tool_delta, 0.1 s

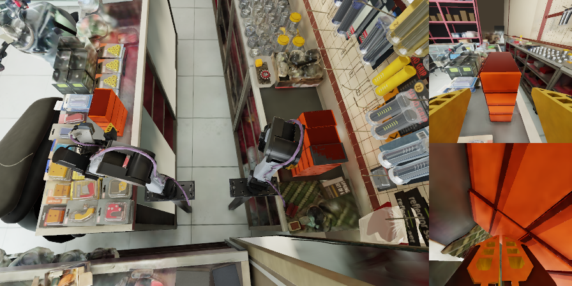R 379 973 264, 82 47 -33, 56 -77 30, 0. L -434 821 377, 4 10 99, 100 0 -4, 92. Camera 994, 2 94 35, 100 -3 0

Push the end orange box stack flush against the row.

R498505504495498501500 L500500500500500500501
